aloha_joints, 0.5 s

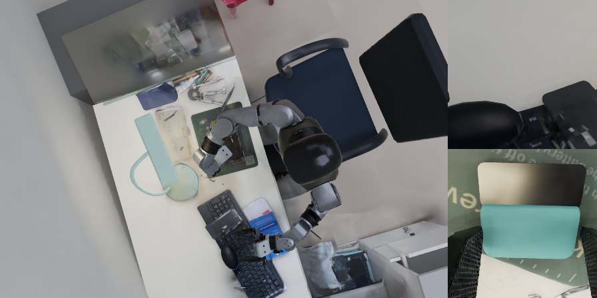R joints -76 -27 80 43 -57 -61 36, 283 -92 17, 0 -1 -100, -30 96 -1, 44. L joints 2 11 26 -25 -6 31 -38, 300 211 129, 93 -24 -27, -24 -97 4, 82. Camera 242 -58 1486, -2 -5 -100, -92 40 0
[0.037, 0.188, 0.457, -0.445, -0.101, 0.549, -0.671, 1.00, -1.327, -0.477, 1.400, 0.746, -0.991, -1.067, 0.625, 0.53]

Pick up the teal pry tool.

[0.037, 0.188, 0.457, -0.445, -0.101, 0.549, -0.671, 1.00, -1.268, -0.709, 1.286, 0.460, -0.578, -0.902, 1.056, 0.37]
